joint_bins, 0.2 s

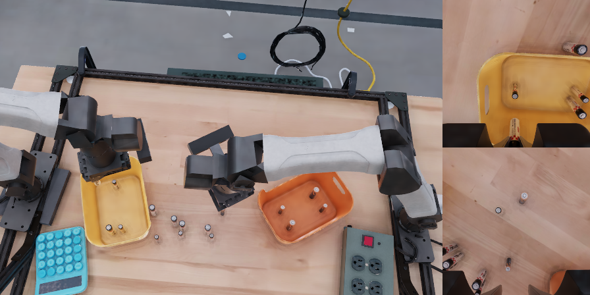R joints -2 125 111 -68 17 60, -13 -22 102, 28 16 -94, 53 -85 2, 34. L joints 15 77 52 -64 -1 -13, 19 290 104, 2 -1 -100, -93 -36 -2, 11. Camera -307 -7 967, 44 1 -90, 7 -100 2

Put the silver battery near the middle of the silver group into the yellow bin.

128 131 121 137 128 128 115 128 129 119 137 128 130 0
